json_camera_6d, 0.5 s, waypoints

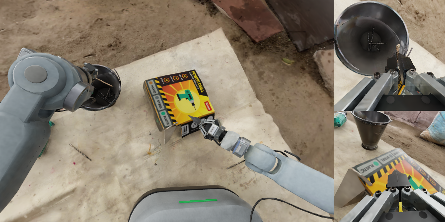R 102 24 637, -77 -50 40, 50 -86 -9, 0. L -266 -122 533, -21 -25 95, 53 -84 -10, 5. Camera 852, 12 -18 -98
{"right": {"position": [0.102, 0.024, 0.637], "rotation": [-0.389, -0.129, -0.912, 0.503, -0.859, -0.093], "gripper": 0.000}, "left": {"position": [-0.266, -0.122, 0.533], "rotation": [-0.823, -0.481, -0.304, 0.530, -0.842, -0.104], "gripper": 0.005}}

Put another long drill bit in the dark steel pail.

{"right": {"position": [0.158, 0.060, 0.698], "rotation": [-0.402, -0.115, -0.908, 0.492, -0.864, -0.108], "gripper": 0.000}, "left": {"position": [-0.319, -0.121, 0.584], "rotation": [-0.832, -0.436, -0.343, 0.480, -0.876, -0.051], "gripper": 0.000}}
